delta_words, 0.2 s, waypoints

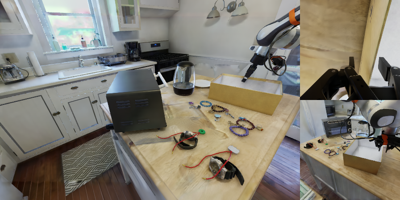R 627 292 786, -21 96 18, -66 0 -75, 44. Camera 382, -3 47 88, 100 6 0

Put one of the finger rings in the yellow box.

R right 2 down 1 tipaway 0 open 1
